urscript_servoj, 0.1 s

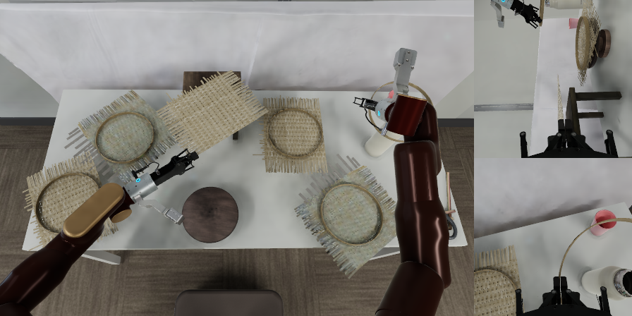R joints 67 40 -35 -63 88 65 -44, 663 -417 249, 64 -14 -75, -22 -98 0, 2. L joints -39 52 61 -86 38 -23 20, 517 94 173, 59 -81 1, 2 0 -100, 2. Camera 150 -7 994, 40 -2 -91, 1 -100 3
servoj([1.1702, 0.7051, -0.6042, -1.0917, 1.5446, 1.1266, -0.7730]) # right
rq_move(247) # right
servoj([-0.6796, 0.9140, 1.0724, -1.4994, 0.6573, -0.4023, 0.3445]) # left
rq_move(248) # left

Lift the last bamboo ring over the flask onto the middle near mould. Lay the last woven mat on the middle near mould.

servoj([1.1536, 0.7631, -0.6215, -1.2289, 1.6759, 1.1288, -0.8413]) # right
rq_move(255) # right
servoj([-0.6579, 0.9566, 1.0779, -1.5386, 0.6686, -0.4246, 0.3713]) # left
rq_move(255) # left
